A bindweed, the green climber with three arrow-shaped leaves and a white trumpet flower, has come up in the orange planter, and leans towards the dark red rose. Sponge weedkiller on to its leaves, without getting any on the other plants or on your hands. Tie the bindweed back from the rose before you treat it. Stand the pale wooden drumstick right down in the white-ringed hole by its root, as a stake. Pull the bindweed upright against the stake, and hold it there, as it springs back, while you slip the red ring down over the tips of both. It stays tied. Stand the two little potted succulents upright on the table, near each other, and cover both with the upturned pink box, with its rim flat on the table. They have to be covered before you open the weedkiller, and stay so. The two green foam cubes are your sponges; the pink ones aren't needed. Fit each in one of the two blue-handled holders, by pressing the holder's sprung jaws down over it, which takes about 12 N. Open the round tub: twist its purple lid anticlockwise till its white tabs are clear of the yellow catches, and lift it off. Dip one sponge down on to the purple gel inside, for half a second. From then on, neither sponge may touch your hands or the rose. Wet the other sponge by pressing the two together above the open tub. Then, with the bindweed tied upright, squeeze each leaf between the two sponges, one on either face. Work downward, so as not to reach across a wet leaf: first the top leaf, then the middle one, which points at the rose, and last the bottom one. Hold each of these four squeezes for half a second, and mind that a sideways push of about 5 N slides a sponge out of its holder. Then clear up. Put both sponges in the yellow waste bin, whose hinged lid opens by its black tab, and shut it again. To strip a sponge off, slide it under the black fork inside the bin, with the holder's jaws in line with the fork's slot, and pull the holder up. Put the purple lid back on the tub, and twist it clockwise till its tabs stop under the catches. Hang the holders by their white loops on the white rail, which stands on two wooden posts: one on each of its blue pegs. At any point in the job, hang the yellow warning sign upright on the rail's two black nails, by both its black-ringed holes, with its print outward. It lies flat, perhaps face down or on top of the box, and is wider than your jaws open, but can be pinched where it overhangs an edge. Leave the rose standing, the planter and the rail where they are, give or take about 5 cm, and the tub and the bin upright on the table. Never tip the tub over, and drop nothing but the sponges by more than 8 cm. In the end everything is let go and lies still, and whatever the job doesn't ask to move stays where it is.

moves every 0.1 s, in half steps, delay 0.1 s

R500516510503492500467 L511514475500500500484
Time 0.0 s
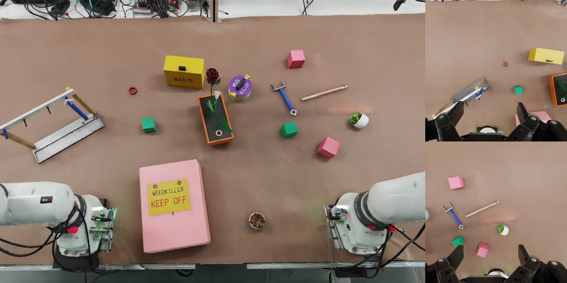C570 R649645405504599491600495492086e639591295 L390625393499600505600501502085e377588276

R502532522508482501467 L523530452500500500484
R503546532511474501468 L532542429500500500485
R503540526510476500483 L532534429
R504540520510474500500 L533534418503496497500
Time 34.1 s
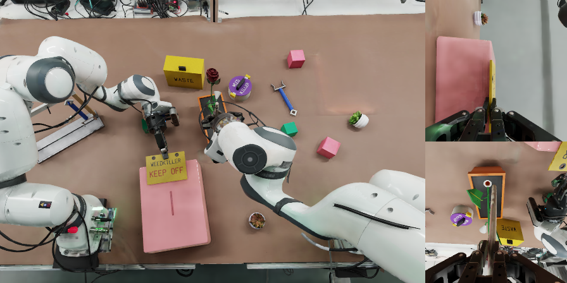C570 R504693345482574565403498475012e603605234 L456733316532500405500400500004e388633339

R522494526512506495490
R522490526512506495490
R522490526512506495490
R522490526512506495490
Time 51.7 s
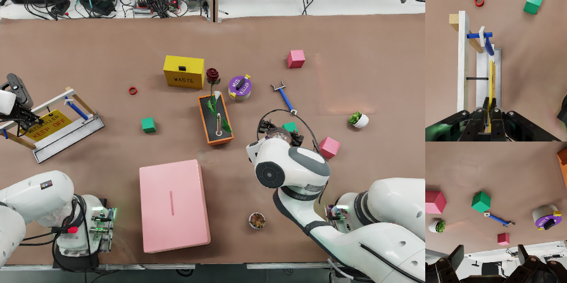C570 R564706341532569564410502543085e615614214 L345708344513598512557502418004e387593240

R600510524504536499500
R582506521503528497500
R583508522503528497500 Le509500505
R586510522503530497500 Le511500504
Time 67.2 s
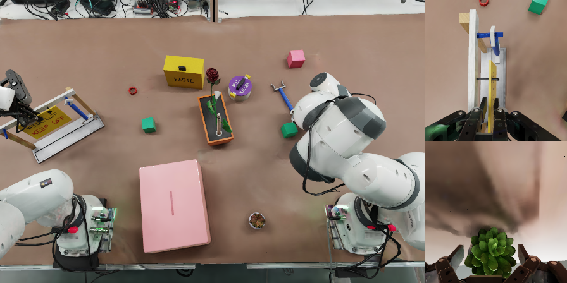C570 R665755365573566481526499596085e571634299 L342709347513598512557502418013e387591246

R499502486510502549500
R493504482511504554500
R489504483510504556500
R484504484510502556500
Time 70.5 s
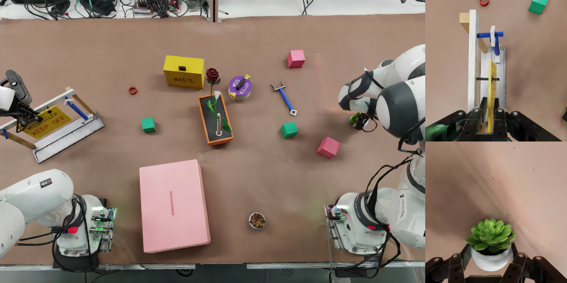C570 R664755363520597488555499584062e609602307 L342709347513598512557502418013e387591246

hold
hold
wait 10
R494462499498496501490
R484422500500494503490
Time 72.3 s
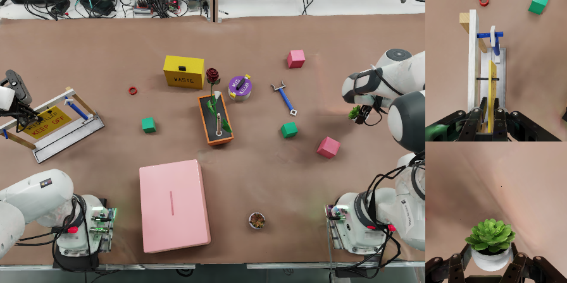C570 R657744366516598488551502586062e611597297 L342709347513598512557502418013e387591246

R403490487495468522490
R408490486495466522490
R436492485497472518490
R435494484495474519490
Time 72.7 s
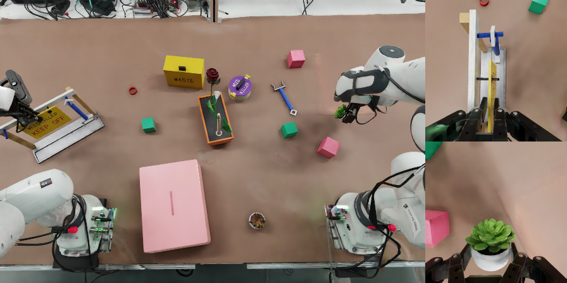C570 R641742366507599488539509592062e617594292 L342709347513598512557502418013e387591246

R432494481494472521490
R421494480493468524490
R438494484495474519490
R432494484497474521490
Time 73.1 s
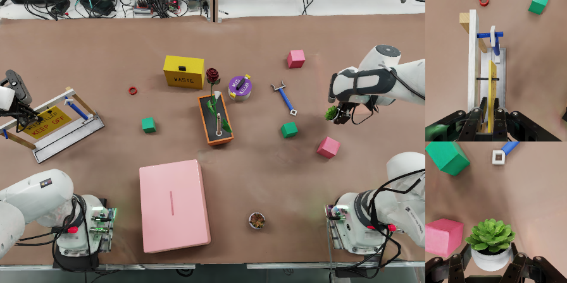C570 R631741364499599486528514595062e622592290 L342709347513598512557502418013e387591246

R425494482495474522490
R413492479496472527490
R432494484497478521490
R431492482497478521490
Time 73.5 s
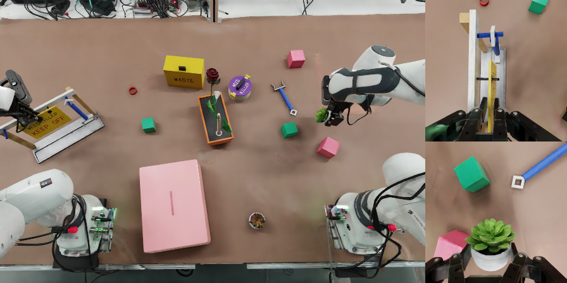C570 R619741361490598483516519597062e625591289 L342709347513598512557502418013e387591246

R428492479498478523490
R414490475496474527490
R435492481498478520490e518498500
R432492478497478521490
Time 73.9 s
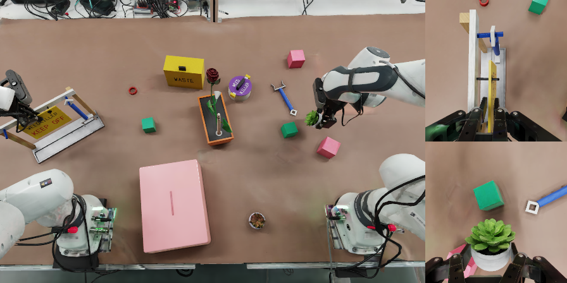C570 R608740357482596479505522597062e626591288 L342709347513598512557502418013e387591246

R426494473496478524490
R415494466496476529490
R434496474496480524490
R435496471496480524490
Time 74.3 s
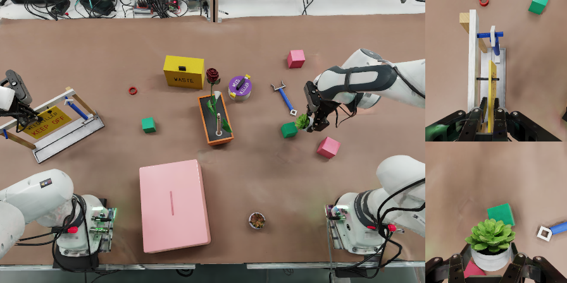C570 R597739353474593475494524597062e628590288 L342709347513598512557502418013e387591246

R431496466498478525490
R419496458496476529490
R436496467498480523490
R434498461498480523490
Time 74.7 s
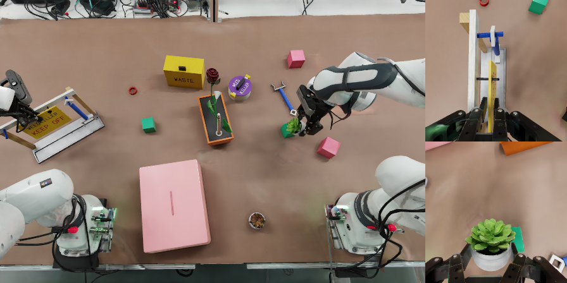C570 R587739348466589471483525595062e630590290 L342709347513598512557502418013e387591246

R430498456498478525490
R423500447497476528490
R437502456498480523490
R438504450498480525490
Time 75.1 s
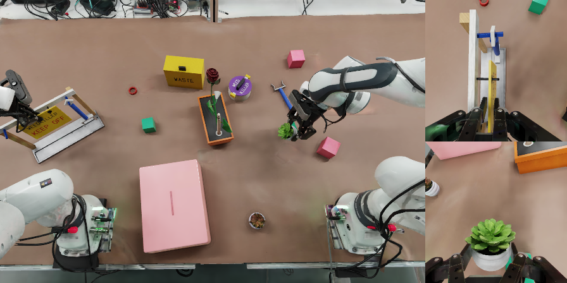C570 R577738342460585465471524593062e634591293 L342709347513598512557502418013e387591246

R435508447498480525490
R429510439500476528490
R445512449501482523490e539520551
R446516444499480524490
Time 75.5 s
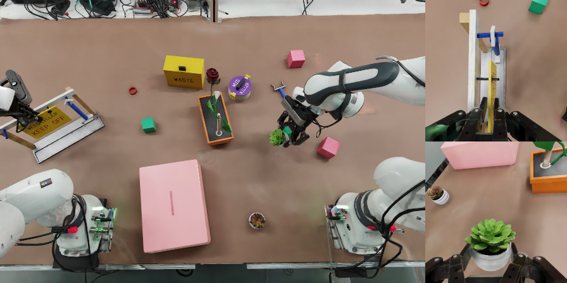C570 R567737335454579459460523589062e640593298 L342709347513598512557502418013e387591246

R448518440499480524490
R443520431499476527490
R454518442499482521490
R455520436499480521490
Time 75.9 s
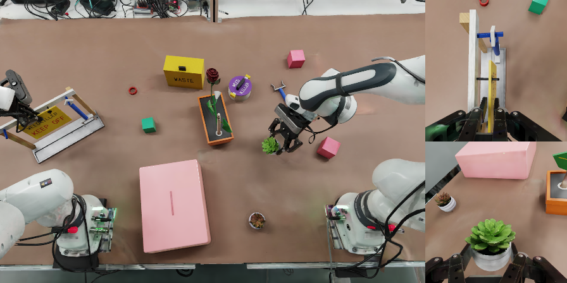C570 R558738327450573453449519584062e645596306 L342709347513598512557502418013e387591246

R454522432501478523490
R451524421499474524490
R462524435501480520490
R464526428501478520490
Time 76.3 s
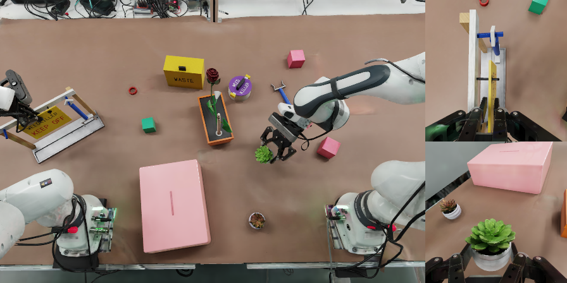C570 R551738318448567447440515579062e648601314 L342709347513598512557502418013e387591246

R466528424501476520490
R464530413501472523490
R474528428501476517490
R476530424501474517490
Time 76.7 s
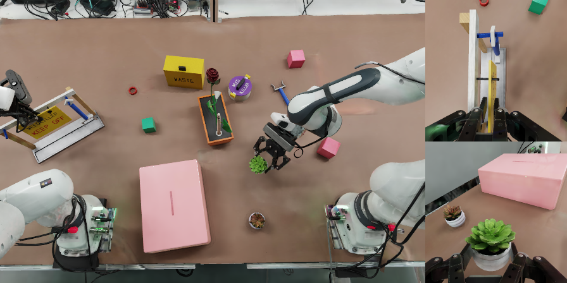C570 R544740308447561441432510572062e649607322 L342709347513598512557502418013e387591246

R479532418502472519490
R477534410504468520490
R481530427503474516490
R482534422503474516490
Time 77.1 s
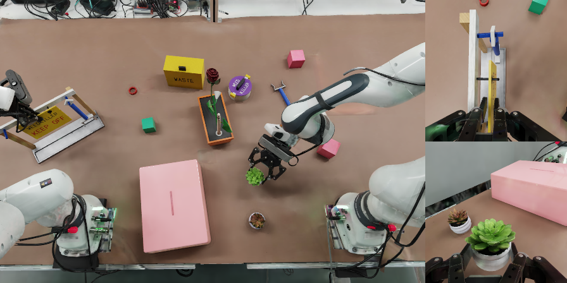C570 R541742297449555434423505564062e647613329 L342709347513598512557502418013e387591246

R485536422503472516490
R488538419504470517490
R489536426504474515490
R491542442505480512490
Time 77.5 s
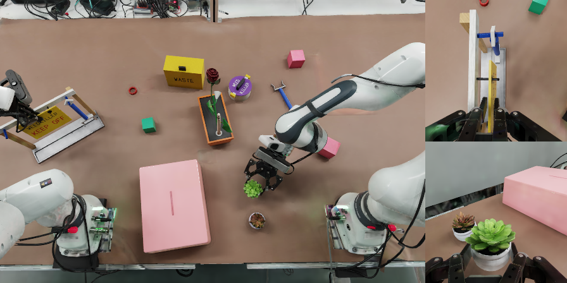C570 R538745286453551428416500554062e644620335 L342709347513598512557502418013e387591246

R495546460505484509490
R500544474504488507490
R502542483505490506490
R504540489504492505490
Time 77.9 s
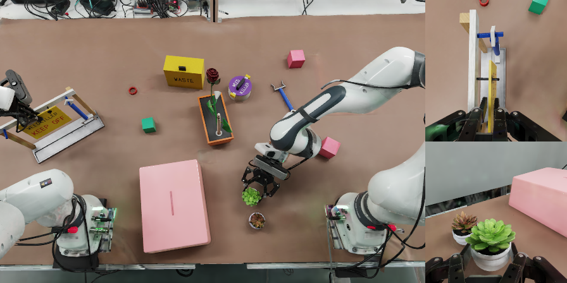C570 R537749281456549425413498550062e640626339 L342709347513598512557502418013e387591246

R505538491505494503490
R507538489505494503490
R507534489507494502490
R505534488507492502490
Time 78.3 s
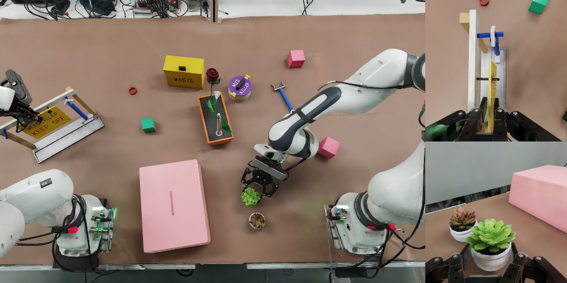C570 R536752281456549425413498550062e639629341 L342709347513598512557502418013e387591246

R505534488507492502490
R505530488508492504490e490524513
R507526489508492504490e495522512
R507520489505494503490
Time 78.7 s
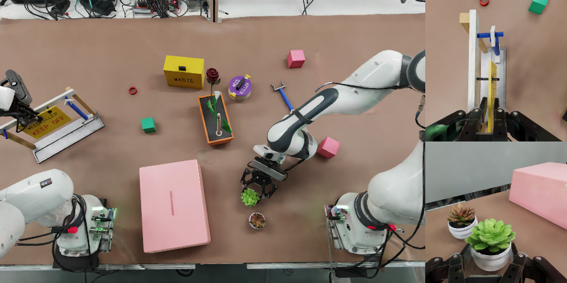C570 R536755281456549425413498549062e638631342 L342709347513598512557502418013e387591246

R508518488505494503490
R508516491504494502524
R508514491506494501524
R508514491506494501524
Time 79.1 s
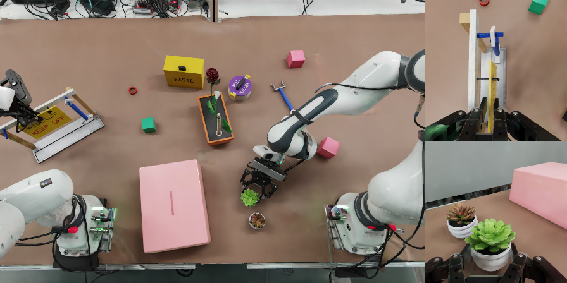C570 R536755280456549425413497549065e638632343 L342709347513598512557502418013e387591246

R510514490506494501517
R510514490506494501506
R510514490506494501500
R510514490506494501500
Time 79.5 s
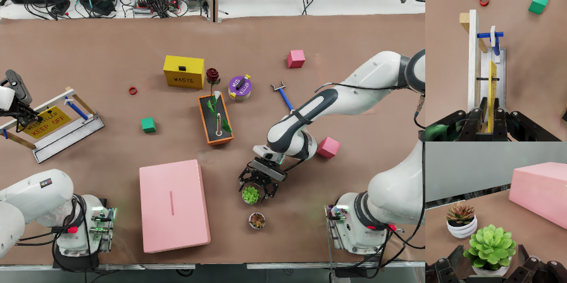C570 R536755281456549425413497549085e638632343 L342709347513598512557502418013e387591246

R510514490506494501500
R508512488506496501500
R508510488
R507508489
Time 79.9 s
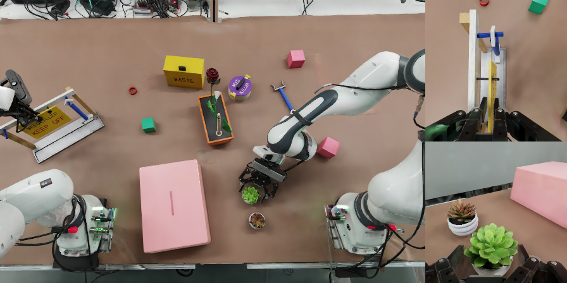C570 R536756280457550425412495548085e638633343 L342709347513598512557502418013e387591246

R506504492
R508504494
R507504496
R507504496
R507504496
R507502496
R507502496
R506502495
R506502495
R506502495
R506502495
R520482517 L497480497
R530460540 L495458494
R538438559 L492440491
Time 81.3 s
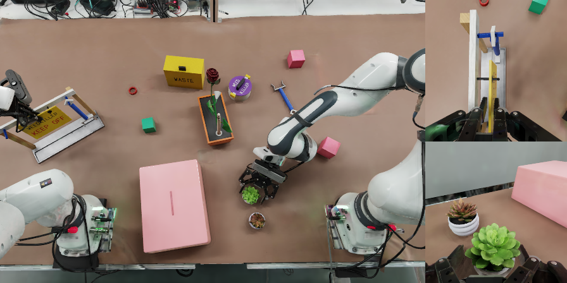C570 R537756280457550425412495547085e639633343 L342708348513598512557502418013e387591246

R549422571 L491426486
R525418552512494490500 L500428482500508497500
R498424523524490482500 L509436477501520494500
R482438497529486479500 L515452477501526494500
